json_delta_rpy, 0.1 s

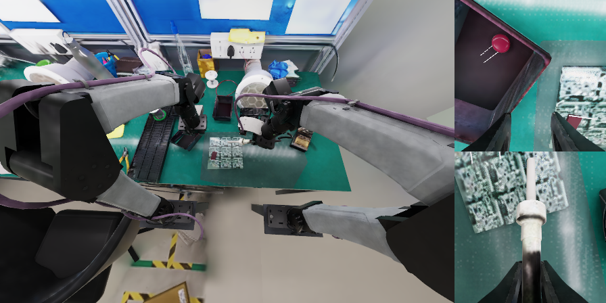R 270 -89 109, 7 32 -95, 98 -21 0, 14. L 312 147 79, -1 -1 -100, 5 -100 1, 32. Camera 52 0 563, 35 3 -94, 4 -100 -2

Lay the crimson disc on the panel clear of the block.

{"right": {"grip": 0.00}, "left": {"position": {"x": 3.9, "y": 3.8, "z": 0.3}, "rotation": {"roll": 0.0, "pitch": -0.1, "yaw": -4.2}, "grip": 0.34}}
